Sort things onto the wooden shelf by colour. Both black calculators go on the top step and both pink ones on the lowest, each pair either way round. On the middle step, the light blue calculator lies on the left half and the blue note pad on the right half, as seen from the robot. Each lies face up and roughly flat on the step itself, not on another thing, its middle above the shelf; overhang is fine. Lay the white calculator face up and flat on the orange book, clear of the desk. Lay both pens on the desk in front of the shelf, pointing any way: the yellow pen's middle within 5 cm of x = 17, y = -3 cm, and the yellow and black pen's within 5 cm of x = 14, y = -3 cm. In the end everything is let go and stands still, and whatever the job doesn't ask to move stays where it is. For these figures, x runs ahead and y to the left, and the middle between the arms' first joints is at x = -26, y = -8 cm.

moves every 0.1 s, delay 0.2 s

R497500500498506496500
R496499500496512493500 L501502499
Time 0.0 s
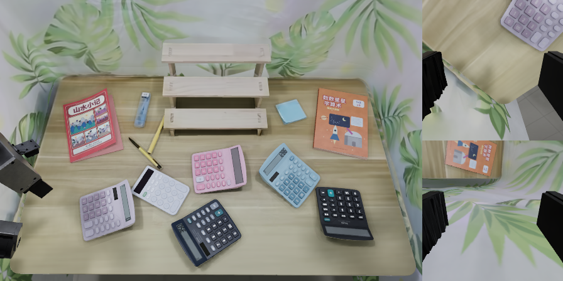C563 R620580323497586552496448586072e582572300 L405654304500600498574498433072e385637273

R492502496495518488500e468520483 L501502499
R490505494494524483500e465532479
R489508489494525479500
R491510484494526476500
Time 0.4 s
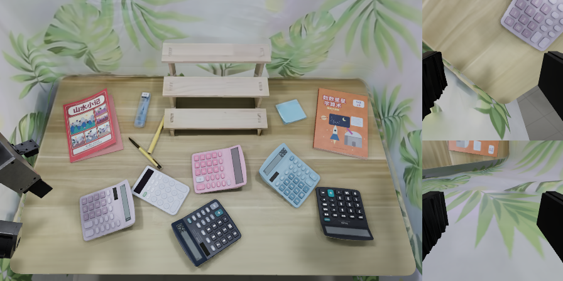C563 R618582321520588543510454588072e574579295 L405654304500600498574498433072e385637273

R493509479495525475500
R495507475496524474500e510544495
R495503472496522472500e516539498
R496498470495521470500
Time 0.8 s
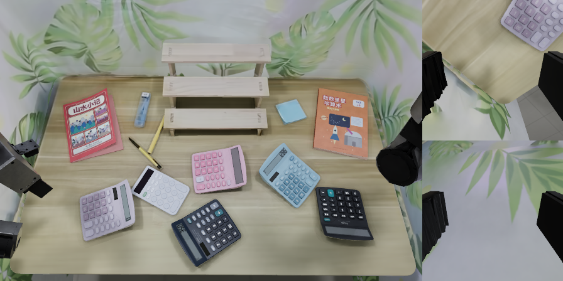C563 R614585313563575519529454584072e568597288 L405654304500600498574498433072e385637273

R492493468493520470500
R488490467492519470500
R483486469490518470500
R479482472487517471500
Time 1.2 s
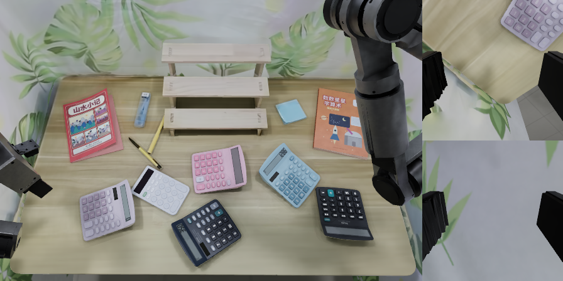C563 R611584298591539488533448579072e574612286 L405654304500600498574498433072e385637273

R474480476485517473500
R469478480483517473500
R464477487481517474500
R460479492481518476500e516514499
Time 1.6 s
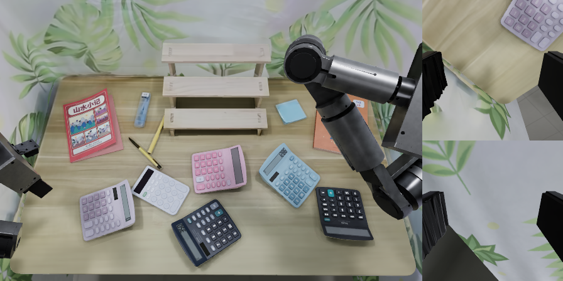C563 R600575286591492460532451581072e578621283 L405654304500600498574498433072e385637273

R456480499481518477500e517511502
R453480505480519477500
R450482513480520478500
R448485520481519478500
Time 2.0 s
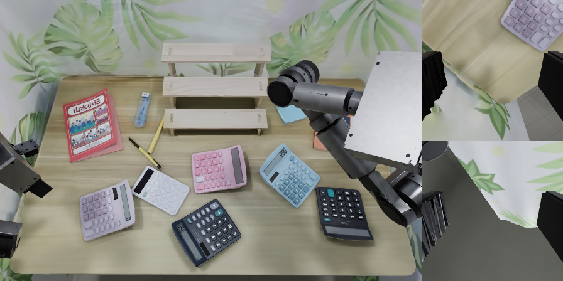C563 R581565283566447447539464585072e583628282 L405654304500600498574498433072e385637273

R448486528480519477500
R448488535480519477500
R449490543481517477500e523508503
R451491548481516478500e524506504
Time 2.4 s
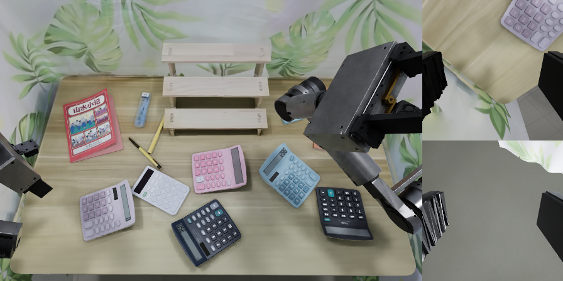C563 R557557294525414456554475580072e590633280 L405654304500600498574498433072e385637273

R455493552481515478500
R458494554480514479500
R461496557479513481500
R464498559478512482500
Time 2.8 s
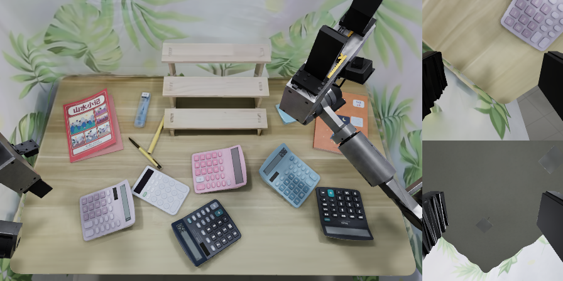C563 R535553316485403484566478572072e598637281 L405654304500600498574498433072e385637273

R467503559477511482500
R468507557477510482500
R471514552477510482500
R474519547477510482500
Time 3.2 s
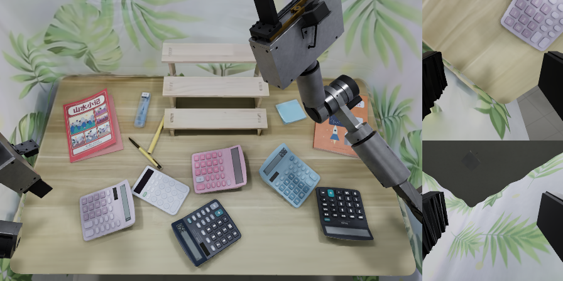C563 R518553344457413524573482566072e603638281 L405654304500600498574498433072e385637273

R478527539477509482500
R482532532478508481500
R487538524478508480500
R491541517479509480500
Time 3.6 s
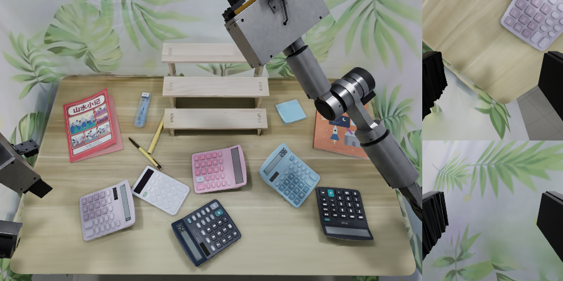C563 R506565364441445559578482561072e603637282 L405654304500600498574498433072e385637273

R499546507479508478500
R505549500479508477500
R514549493481509476500e478499493
R522549485482508475500e480497495
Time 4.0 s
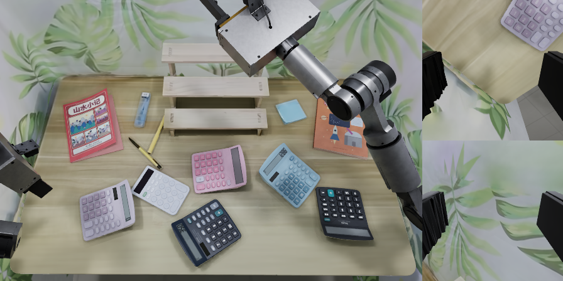C563 R504587371440491579578475557072e598637281 L405654304500600498574498433072e385637273

R531547478482508475500
R540543473483509474500
R542532472486508476500
R541525472488507479500e503484515
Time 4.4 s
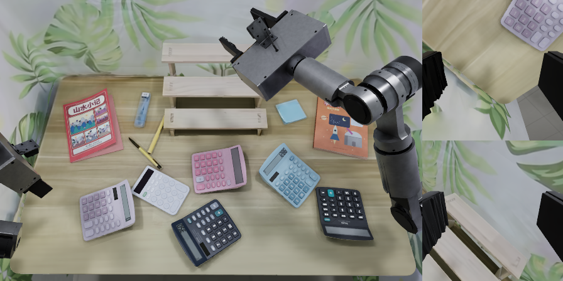C563 R517610364458537582573460556072e592634281 L405654304500600498574498433072e385637273

R535517476491506484500e506485515
R529510481493505487500
R515504491496502493500
R502499499
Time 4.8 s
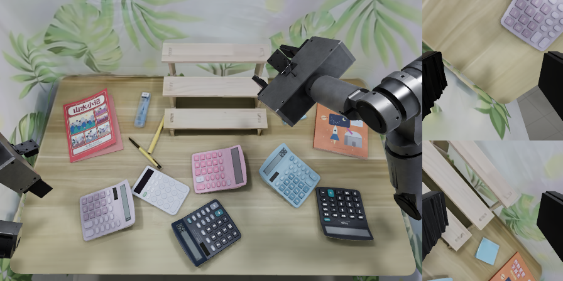C563 R533621352481562576565450557072e592629285 L405654304500600498574498433072e385637273

hold
hold
hold
hold
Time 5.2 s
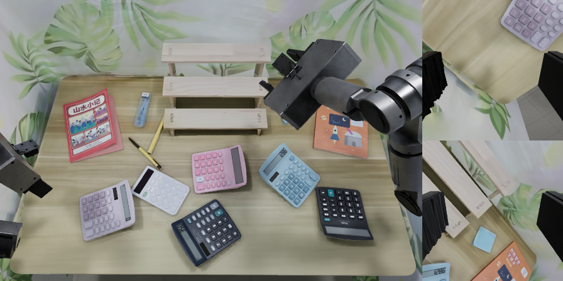C563 R535621351484564575564448557072e592627286 L405654304500600498574498433072e385636273

R501498511 L506501504501506502500
R501495522 L511503508501511503500
R501491533 L518506513501519506492e494487509
R500489541 L525507518502526508492e496482514
R501491534 L525508515501529510490
R501494524e504486510 L527509513500530511492
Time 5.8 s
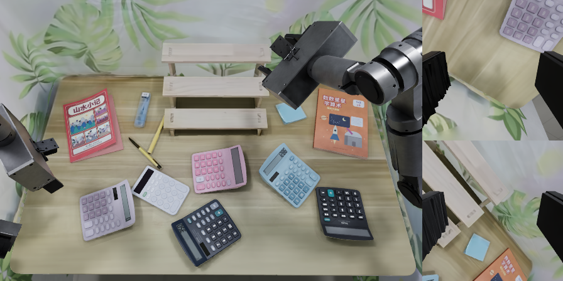C563 R535619362483564575563448558072e592624289 L412656308494600500557504418066e385634276

R500497512e505492506 L528509507499530512490
R501498503 L527508502498530512491
L526508497496530512490
L525509493495530513491
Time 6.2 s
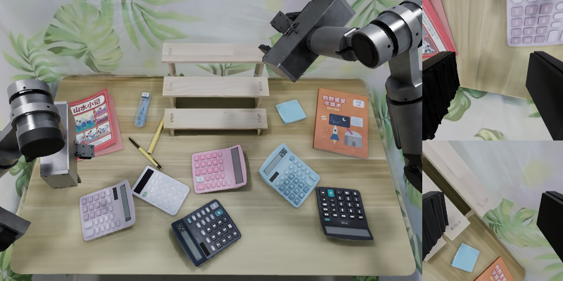C563 R536616371484563576564448557072e593619293 L424660312478597505513508401051e391629282

L525509491494530513500
L524508489493529513500
L524508489492528514500
L525509490491528514500
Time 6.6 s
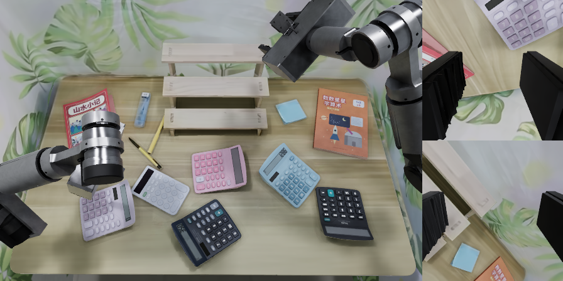C563 R536616371484563576564448557072e592619293 L435664309463592511466498406042e402627288

L525509492490527514500
L525508493489527515500
L526508496488526516500
L526508498488525516500
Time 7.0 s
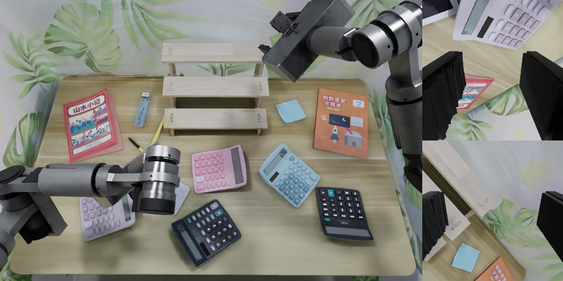C563 R536616371484564576564448557072e592619293 L445668305449585516433473431042e417625291

L521510500488522514500
L516513501489518513500
L505515501493512509500
L496517501496507505500
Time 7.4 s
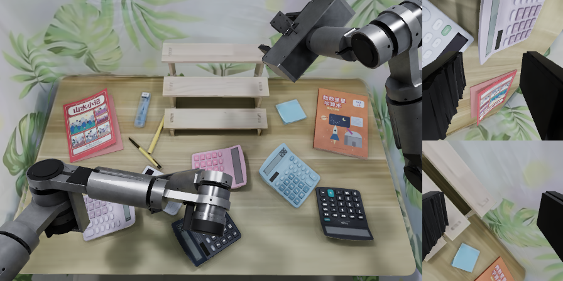C563 R536616371484564576564448557072e592619293 L455673305438575521423446466042e432622292

L496510500498503503500
L498502500
hold
hold
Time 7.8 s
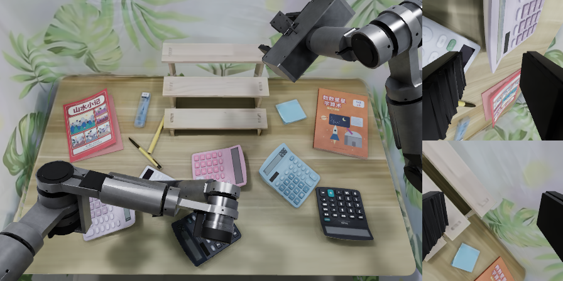C563 R536616371484564576564448557072e592619293 L455678305435572523424439476042e434622291

hold
L492508499
L485517498499500500500
L481521499
L480522500
L484517500
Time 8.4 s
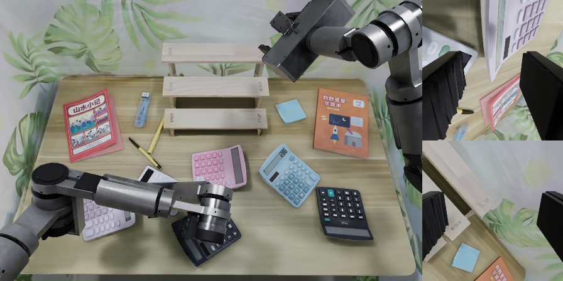C563 R536616371484564576564448557072e592619293 L451682305435572523424439476042e431624290

L489512500
L494506500500500500460
L498501500500500500460
L500500500500500500482
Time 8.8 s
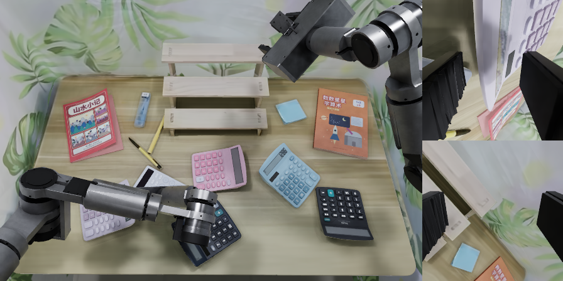C563 R536616371484564576564448557072e592619293 L445689305435572522425439476030e425626289

L500500500500500500482
L500500500500500500482
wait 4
L500491500
L500481500
L500473500
L501466501
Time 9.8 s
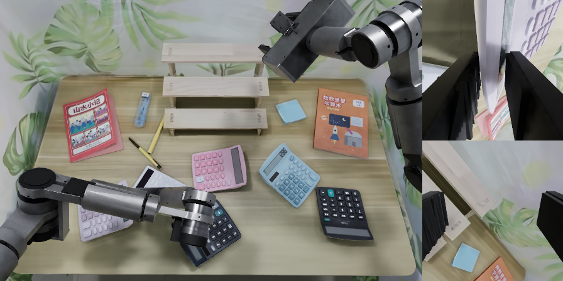C563 R536616371484564576564448557072e592619293 L445687304434572522425438477019e425626290

L508472506500503499490
L515481511500506499490
L527491520500510500490
L537498527500515500490
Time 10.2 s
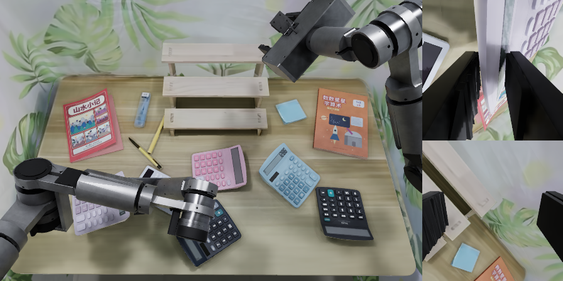C563 R536616371484564576564448557072e592619293 L446675306435572524424439479019e426621292

L545499532501518500490
L552500535501520500490
L554498535501522500490
L554497535501522500490
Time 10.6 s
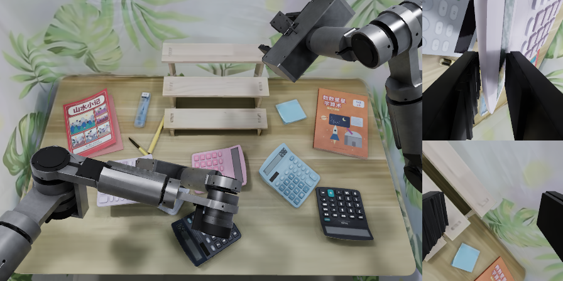C563 R536616371484564576564448557072e592619293 L464674318443573538421439499019e437615294

L555496533501521500490
L555494530501521500490
L548495526501518500490
L541496523500514500490
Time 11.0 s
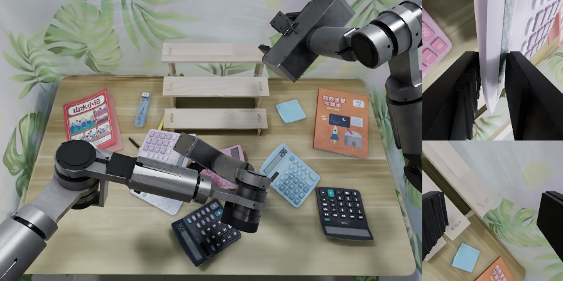C563 R536616371484564576564448557072e592619293 L488674333460573555425439526019e449608293

L526500520500509500490
L512502518501504500490
L504502510
L501500502
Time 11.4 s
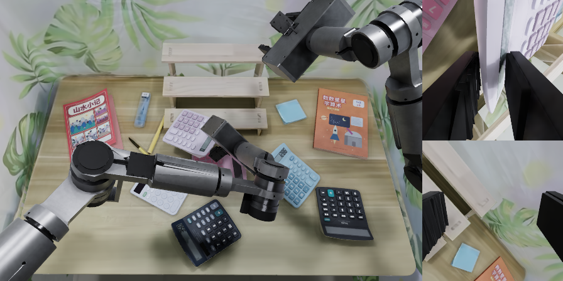C563 R536616371484564576564448557072e592619293 L504673343472573562430440539019e456604291

hold
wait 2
L502502510
L503505520
L502506522
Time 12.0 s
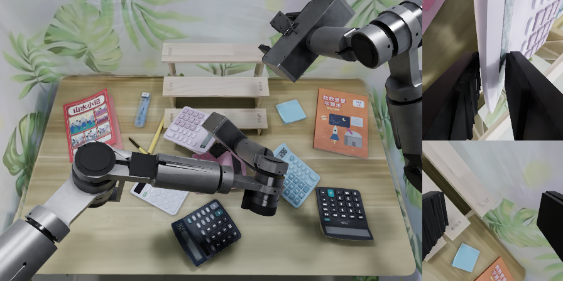C563 R536616371484564576564448557072e592619293 L504674346471573562431439539019e457604291

L501508523
L500507518
L500505511
L500502505500501500524
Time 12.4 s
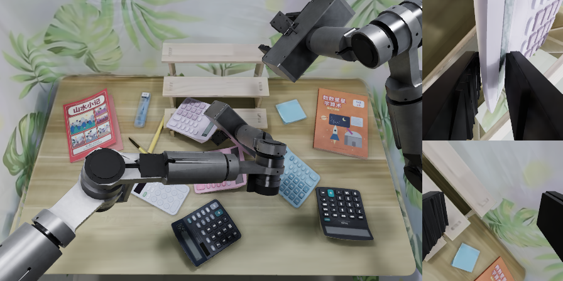C563 R536616371484564576564448557072e592619293 L505676355471573563431439539018e460605288

L500500501500501500524e499497502
L501500500500500500510
hold
hold
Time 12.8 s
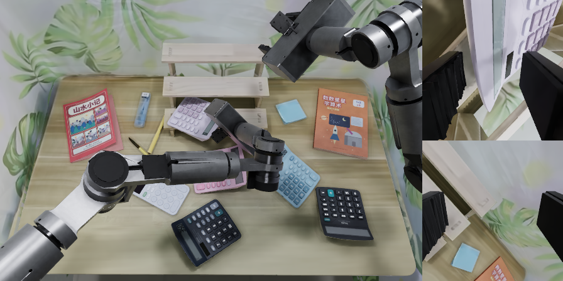C563 R536616371484564576564448557072e592619293 L505678357472573563432439540042e461605288

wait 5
R506508497496504503500 L504492494
R512517493492508505500 L509484489
R519528487487515508500 L514475485
R525537483482520510500 L517469482
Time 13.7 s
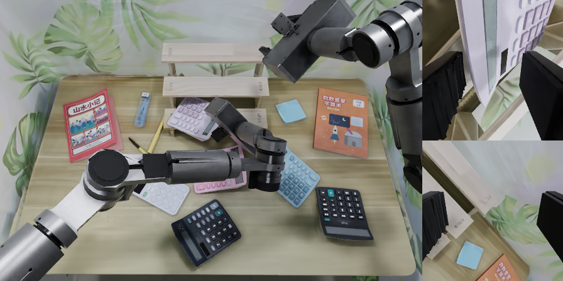C563 R537619370485566574567452557072e592619292 L505675356471572563432438539042e461604288

R526542481481522511493 L512474491500502498500
R527543480481525512493 L505481500499503497500
R526543479481526511494 L492487517498505494500
R525542479482526511495 L483491531498508491500
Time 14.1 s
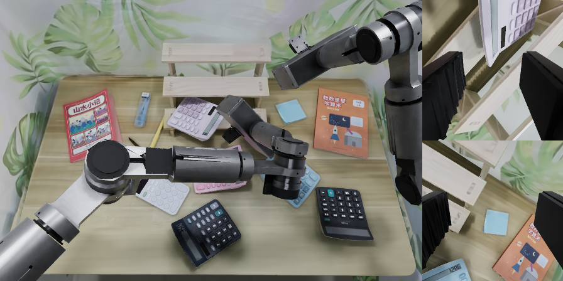C563 R548635362494582557589478541066e590624289 L511664351474573563432440541042e461598290

R523541479482527510495 L472492535500510488500
R522540479482527509500e502508495 L465491536501511485500
R519537480482527508500e503506498 L469493526502509488500
R519536481481527508500 L476495515503506492500
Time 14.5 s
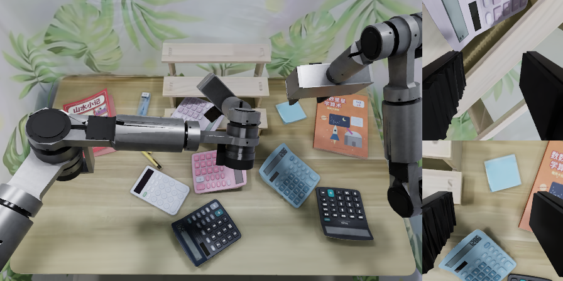C563 R559653353499595532600500503059e588628285 L504659363495576565429451552042e440595300

R515532482481527508500 L488499505501503496500
R512529483480527508500 L496501501
R508528485481524507500 L500500500
R506528486482522506500
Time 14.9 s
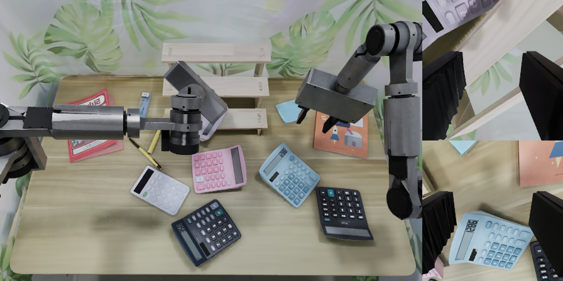C563 R566668345495600504591507460058e588630284 L495658369508574567429457556042e420596303

R503526489487515504500
R501525493492509502500
R500514496496504501500e506504500
R500503499e506502501
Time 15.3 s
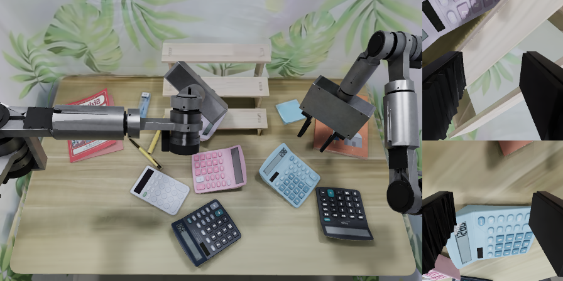C563 R568680340485598484576501435058e588629286 L495658369508574567429457556042e420596303

hold
hold
hold
R498508498
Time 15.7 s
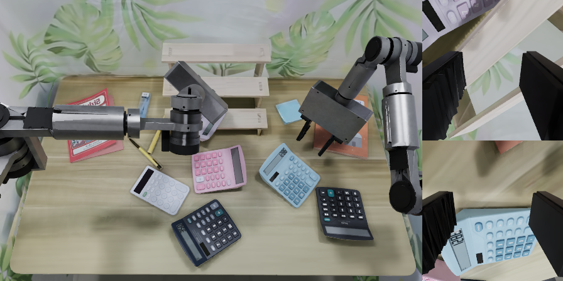C563 R569683339485597482574499433058e590630285 L495658369508574567429457556042e420596303

R496517496
R496523495
R496527496500500501500
R494518493
R492509490
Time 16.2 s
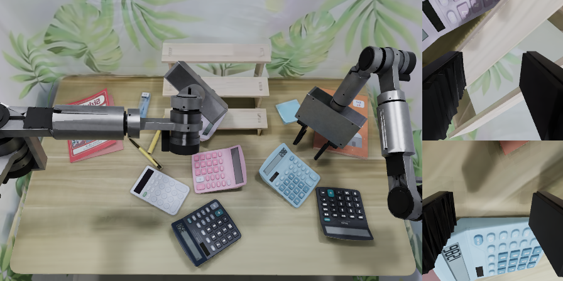C563 R567690338484597483574500433058e589632283 L495658369508574567429457556042e420596303

R489504491500497500500
R487501491500494500500e501502497
R481500488500489500500e500501498
R476500485500484500500
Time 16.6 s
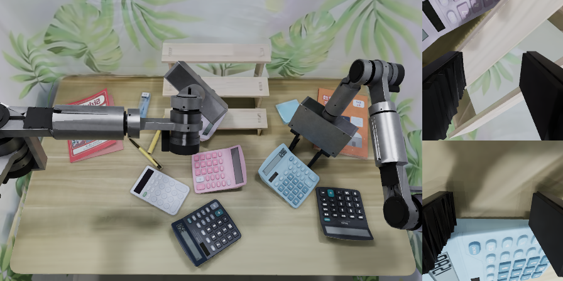C563 R563694334484597482576500435058e588635280 L495658369508574567429457556042e420596303

R474500482500482500500
R472500479500481500500
R475500477500482500500
R478500477500484500500e498502495
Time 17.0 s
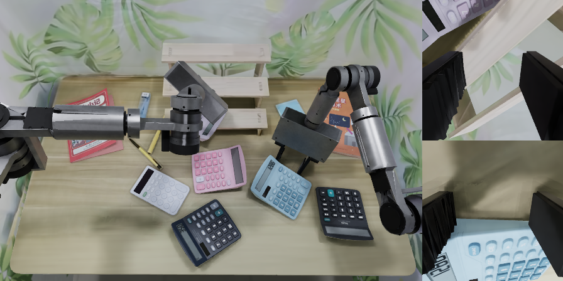C563 R553694327489597479589500455058e586635278 L495658369508574567429457556042e420596303

R484500482500488500500e503502498
R491500488500491500500
R495500494500495500500
R499500498
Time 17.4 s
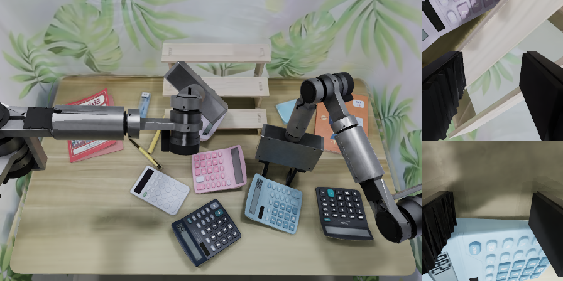C563 R544694318494597477597500476058e584635276 L495658369508574567429457556042e420596303

hold
hold
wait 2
R501490504 L504498495495499498500
R501480508 L508496490490497495500
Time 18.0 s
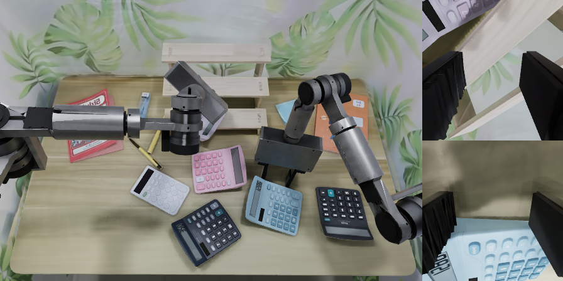C563 R544694317494597476598500478058e584635276 L495658369508574567429457556042e420596303

R502467512 L513492482483494492500
R505458515 L517490476478492490500
R517455511e514486520 L521490468475493488500
R529454505e523493518 L521493460473493487500
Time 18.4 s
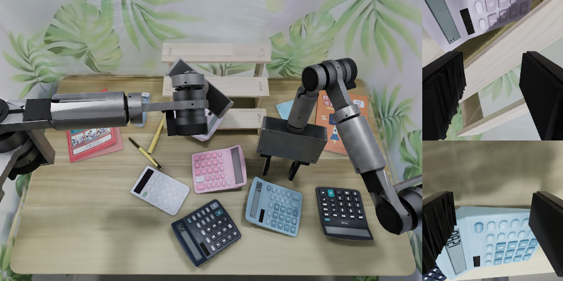C563 R545684320495597476598500479058e584631280 L499657362511586551422476558042e423593303

R533458504 L519497454472494486500
R531460502 L518500450472495486500
R523470502 L516506447472495486500
R516480502 L514512444471496486500
